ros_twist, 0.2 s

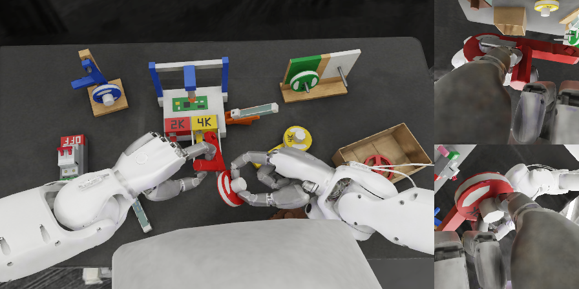R 333 -16 197, -22 90 -37, -97 -26 -4, 21, tips -38 -79 197, -36 -108 195, -16 -72 106, 1 -77 95, 21 -84 84. L 373 44 196, 22 -69 -69, 79 -28 54, 17, tips -42 82 195, -41 109 195, -17 71 106, 1 78 96, 18 81 87. Camera 158 26 840, 37 0 -93, -1 -100 0

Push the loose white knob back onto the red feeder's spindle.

right_twist: {linear: {x: 0.005, y: -0.005, z: 0.002}, angular: {x: 0.00, y: -0.01, z: -0.02}}
right_gripper: {position: 0.007}
right_thumb: {thumb_x: 0.000, thumb_y: 0.000, thumb_z: 0.000}
right_index: {index_x: 0.000, index_y: 0.000, index_z: 0.000}
right_middle: {middle_x: 0.000, middle_y: 0.000, middle_z: 0.000}
right_ring: {ring_x: 0.000, ring_y: 0.000, ring_z: 0.000}
right_little: {little_x: 0.000, little_y: 0.000, little_z: 0.000}
left_twist: {linear: {x: 0.002, y: 0.006, z: -0.007}, angular: {x: 0.02, y: 0.01, z: 0.01}}
left_gripper: {position: 0.000}
left_thumb: {thumb_x: 0.000, thumb_y: 0.000, thumb_z: 0.000}
left_index: {index_x: 0.000, index_y: 0.000, index_z: 0.000}
left_middle: {middle_x: 0.000, middle_y: 0.000, middle_z: 0.000}
left_ring: {ring_x: 0.000, ring_y: 0.000, ring_z: 0.000}
left_little: {little_x: 0.000, little_y: 0.000, little_z: 0.000}
